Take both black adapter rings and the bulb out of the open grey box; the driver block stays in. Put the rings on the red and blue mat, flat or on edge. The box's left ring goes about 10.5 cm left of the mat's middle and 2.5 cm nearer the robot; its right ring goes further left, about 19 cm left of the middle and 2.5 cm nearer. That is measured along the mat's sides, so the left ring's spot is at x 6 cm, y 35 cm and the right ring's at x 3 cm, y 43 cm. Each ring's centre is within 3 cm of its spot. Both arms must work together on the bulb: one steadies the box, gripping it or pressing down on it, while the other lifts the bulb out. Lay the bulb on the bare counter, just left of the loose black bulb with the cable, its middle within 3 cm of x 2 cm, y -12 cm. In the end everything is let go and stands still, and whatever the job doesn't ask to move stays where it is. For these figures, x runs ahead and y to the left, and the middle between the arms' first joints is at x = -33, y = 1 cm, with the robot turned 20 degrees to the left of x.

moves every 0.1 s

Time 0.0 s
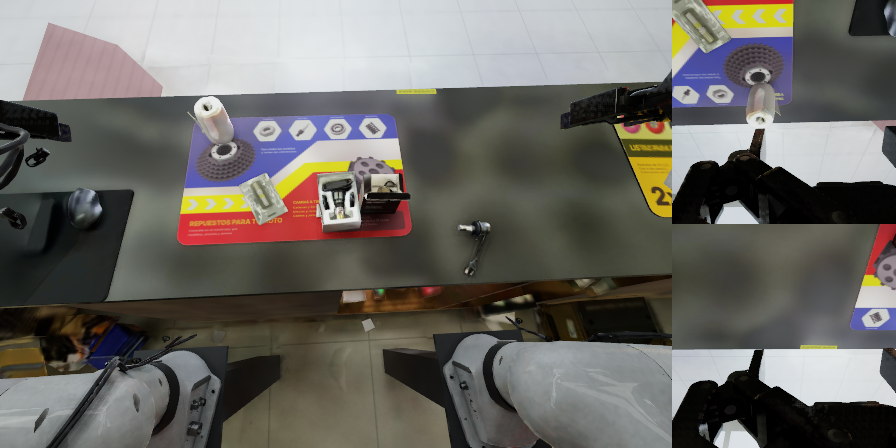C569 R594587322499589546400502495088e584539173 L403585313498588547400500495088e420541164

L510504502499500499460
L520508504497500498460
L541516508494501496460
L553520511492501495460
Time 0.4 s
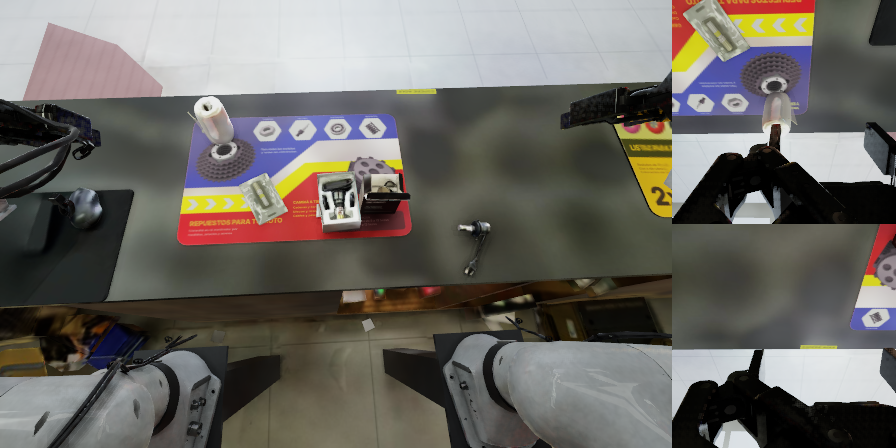C569 R594587322499589546400502495088e584539173 L415590314502591541400504496061e418537168

L561522513491501495460
L560521514492500495460
L560522513492500495466
L560522512492501495476
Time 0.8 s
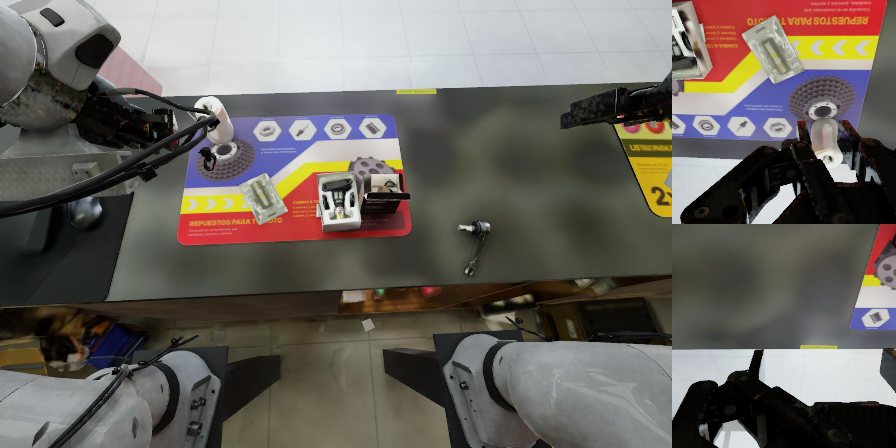C569 R594587322499589546400502495088e584539173 L440600319509595530401510497023e415525182

L560522513492501494486
L560521514492501494495
L560522513491501495500
L561522513491500495500
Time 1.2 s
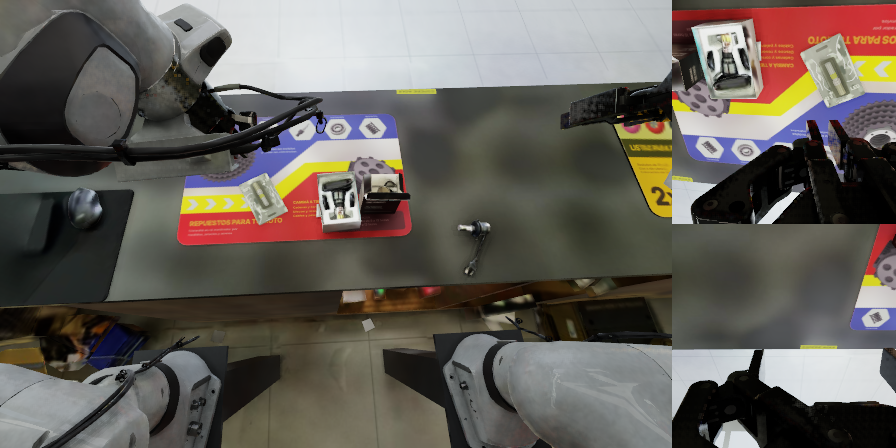C569 R594587322499589546400502495088e584539173 L466610324517597517402517496013e417516203

L560523513491500494500
L559525512492501494500
L554529511492501494500
L551533510492501494500
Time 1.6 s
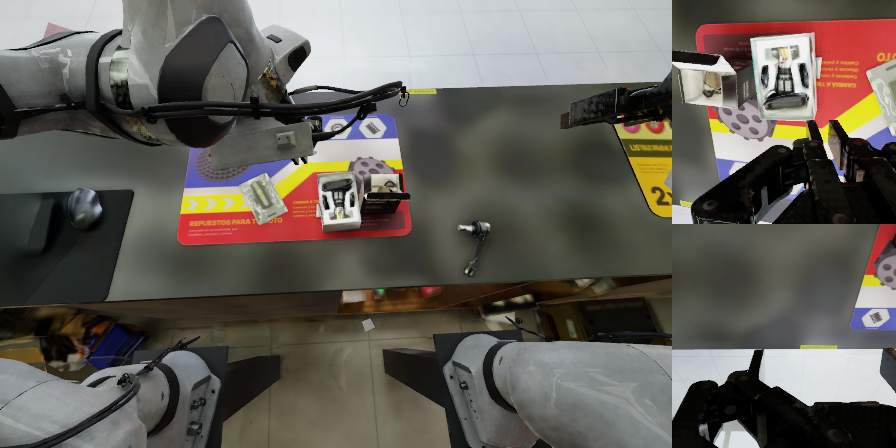C569 R594587322499589546400502495088e584539173 L487620327524597506403524495013e423513223

L545540508495500497500
L543543507
L537546504
L530548504
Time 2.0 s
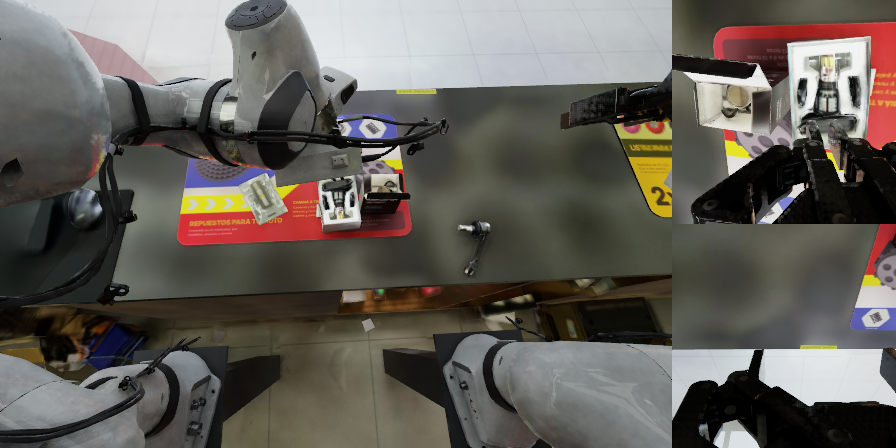C569 R594587322499589546400502495088e584539173 L506641329526596501404526495013e433516244

L521541505
L518533503
L512520502
L507514501
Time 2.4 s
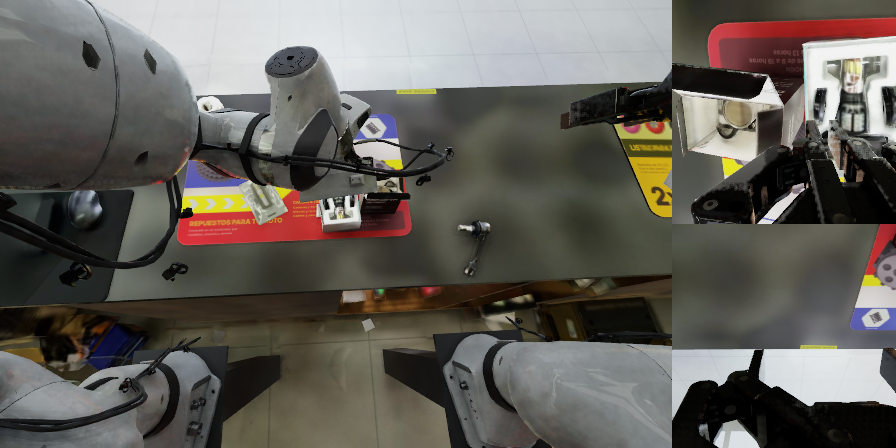C569 R594587322499589546400502495088e584539173 L512653330526596501404526494013e439521255

L503506501
L501501501
hold
hold
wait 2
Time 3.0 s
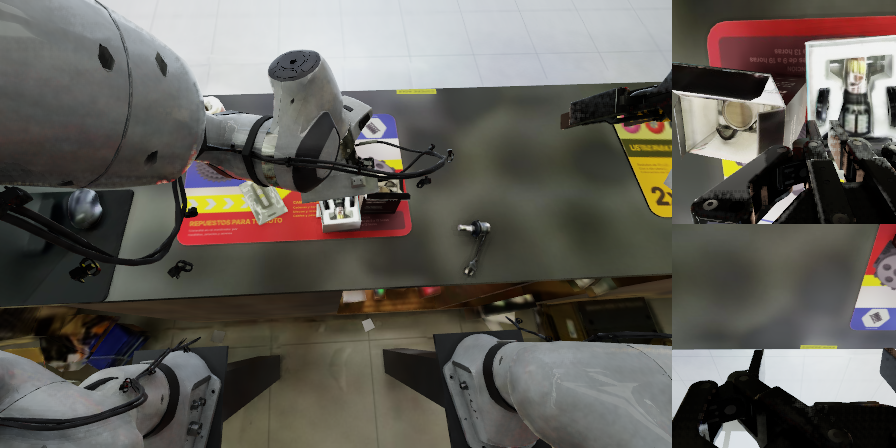C569 R594587322499589546400502495088e584539173 L513654330526596502404526494013e440521256

L500511500
L500521500
L501524501
L502518501
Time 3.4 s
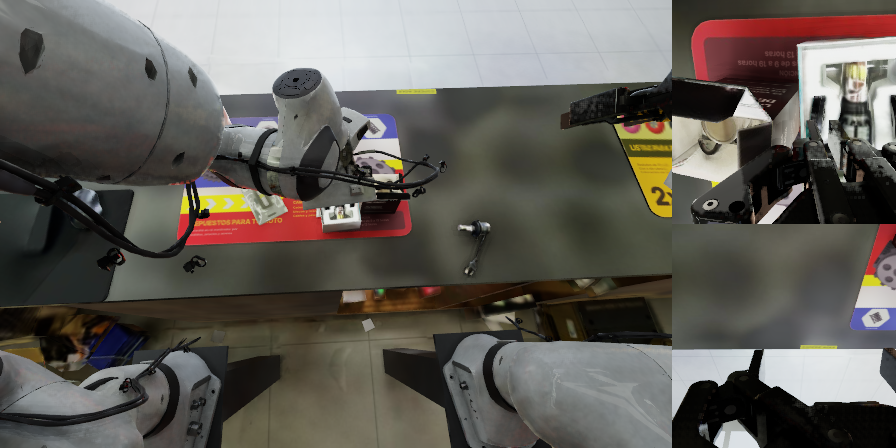C569 R594587322499589546400502495088e584539173 L513662330526597502404526494013e442524260

L502506500
L501502500
hold
hold
L500503501
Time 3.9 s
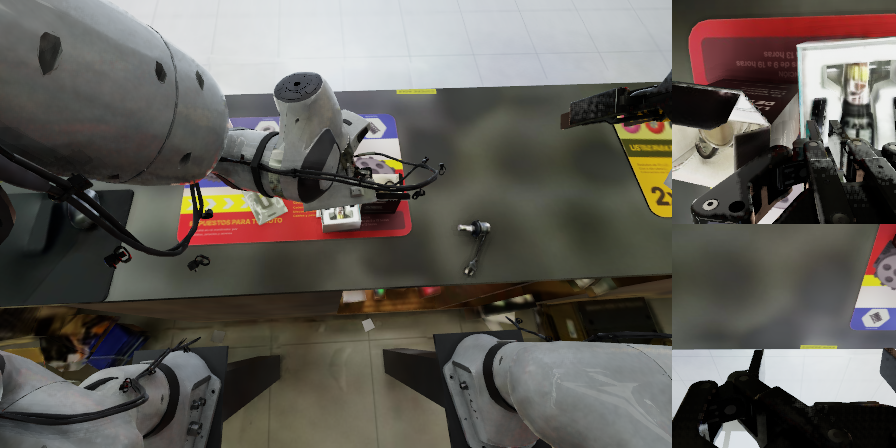C569 R594587322499589546400502495088e584539173 L513663330526597502404526494013e442524261

L500506501
L500507501
L500506501
L501504501
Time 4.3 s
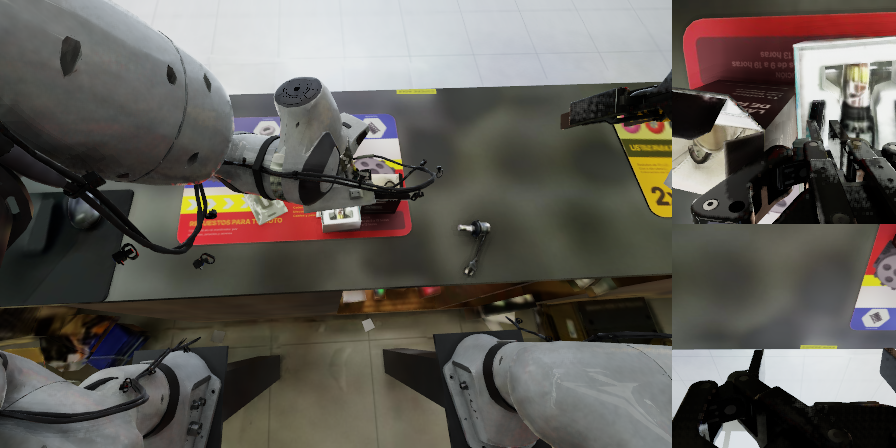C569 R594587322499589546400502495088e584539173 L513665330526597502404526494013e443525263

L501504501
L501503501
L500503500
L499503499
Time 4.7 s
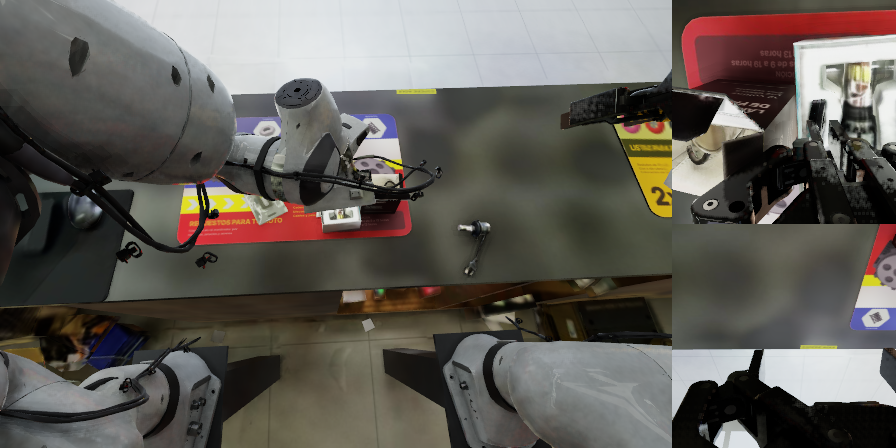C569 R594587322499589546400502495088e584539173 L513666331526597502404526494013e443526263

L498502499
L496502499
L495502499
L495502498
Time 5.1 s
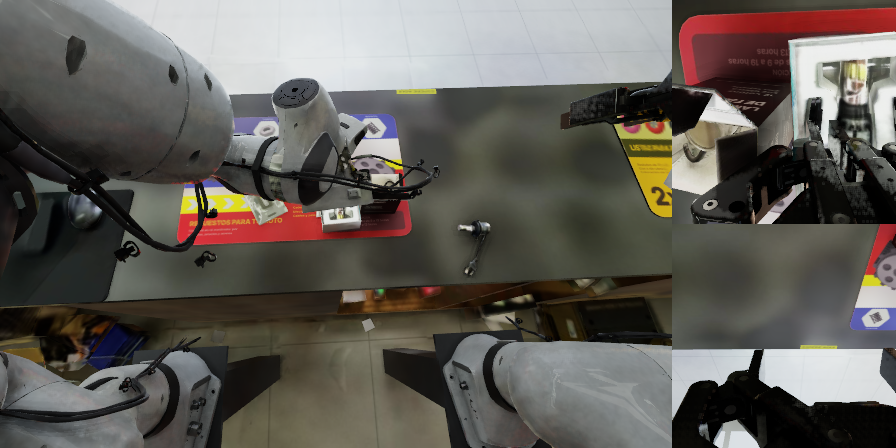C569 R594587322499589546400502495088e584539173 L512666331526596502404526494013e443526263

L496502497
L497502497
L497502498
L498500498
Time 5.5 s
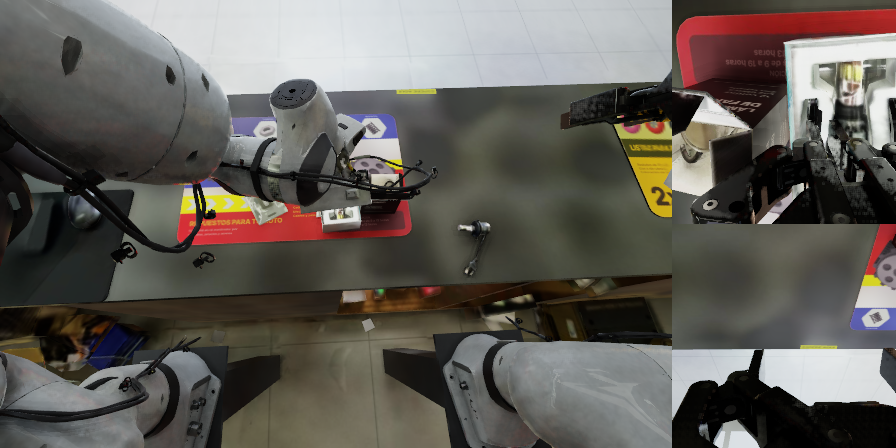C569 R594587322499589546400502495088e584539173 L511666331526596502404526494013e443525263

L499498498
L501497499
L505497500
L505499500
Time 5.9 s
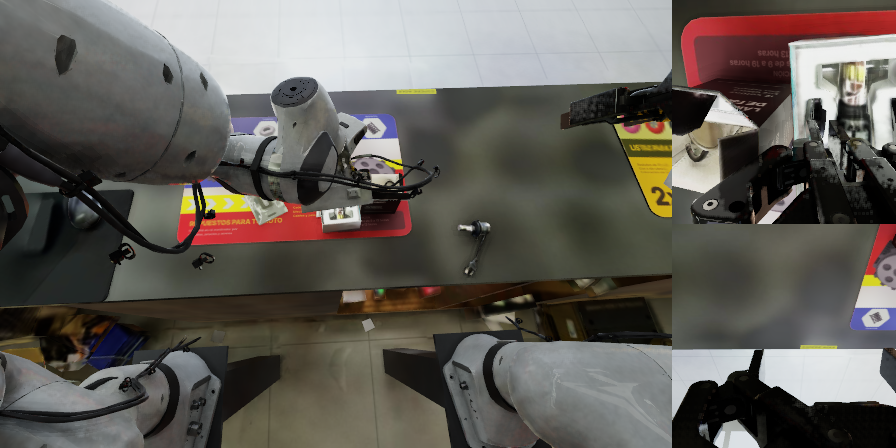C569 R594587322499589546400502495088e584539173 L512665330526596502404527494013e442525262

L504501500
L501502501
hold
hold
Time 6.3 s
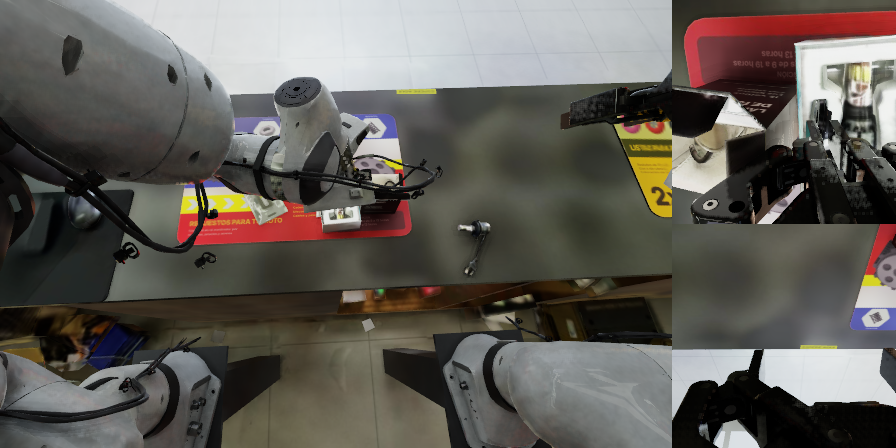C569 R594587322499589546400502495088e584539173 L513665331526596502404526494013e443525263

hold
hold
L500501500
L499502500
L499503500
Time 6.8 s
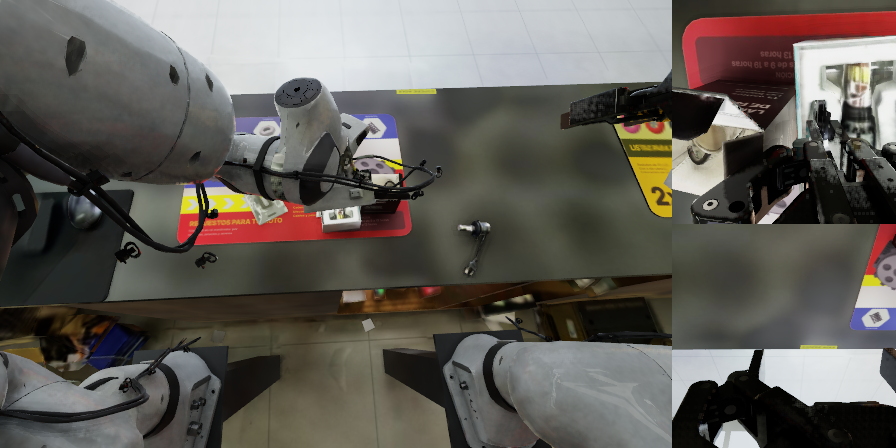C569 R594587322499589546400502495088e584539173 L513666330526597501404526494013e443526263

L499504500
L500504500
L501504500
L501502500
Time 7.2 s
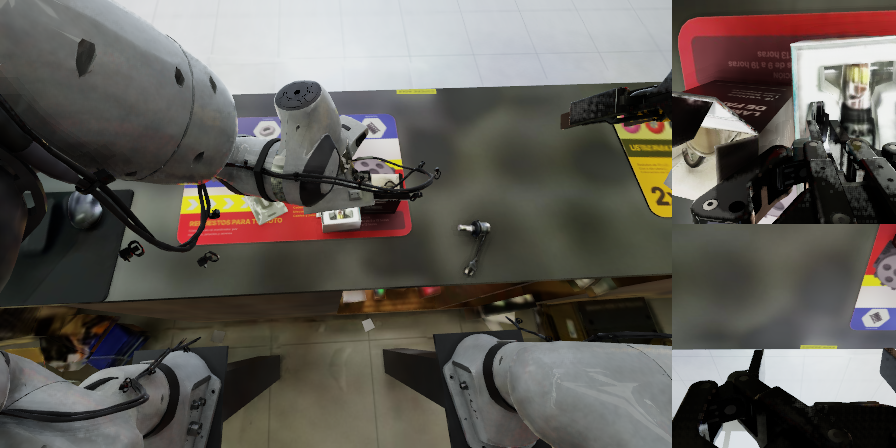C569 R594587322499589546400502495088e584539173 L512667331526597502404526494013e443526264

L501502500
L501502500
L501502500
L501502500
L501502500
L501502500
L501502500
L502502500500500500487
L502502500500500501487
L502502499500500501489
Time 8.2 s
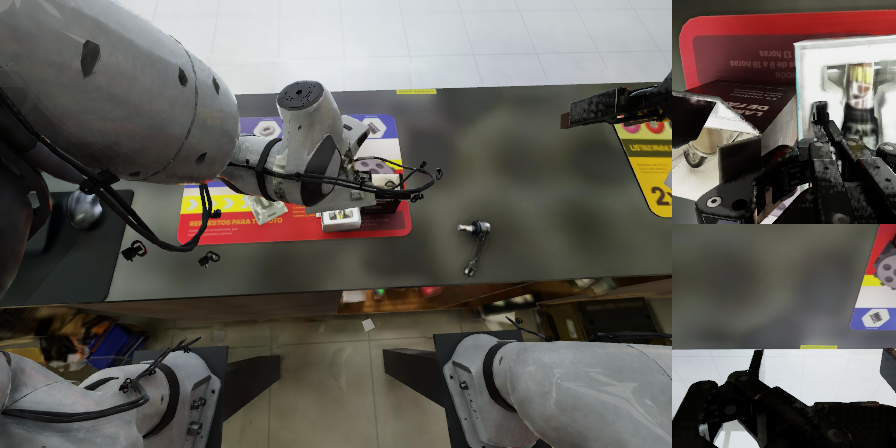C569 R594587322499589546400502495088e584539173 L513667331526597502404526494007e444526264

L500502499500500501493
L500502499500500500493
L500502499500500500493
L500499499
L499497499
L498490499
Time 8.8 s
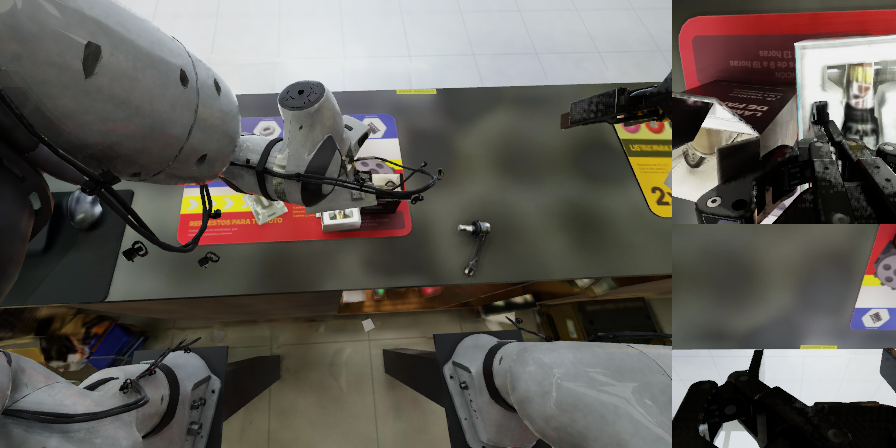C569 R594587322499589546400502495088e584539173 L513666331525597502403525494007e444526263

L497484499
L496476498
L495474498
L495473498
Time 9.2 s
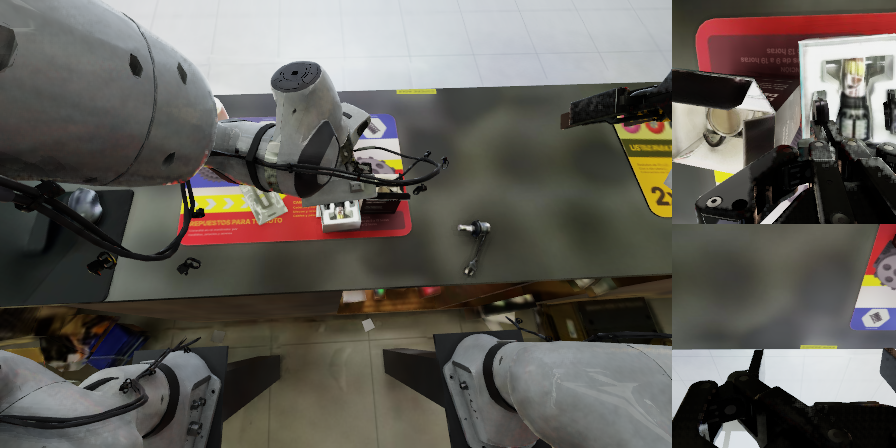C569 R594587322499589546400502495088e584539173 L512657331526597502404526494007e441522258

L495475499
L497486499
L498496499
L499502499
